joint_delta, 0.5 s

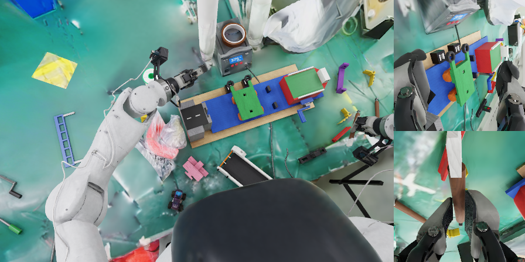R joints -48 14 17 -94 -141 -16 -35, 274 -577 100, 24 6 -97, 65 74 20, 12. L joints 26 -75 -20 -59 -27 5 -27, 575 -73 184, 41 -79 -45, -14 -55 83, 70. Camera 193 25 1044, 21 -5 -98, -25 -97 0

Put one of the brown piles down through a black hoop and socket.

R557510533463707397488488 L500500500500500500500501
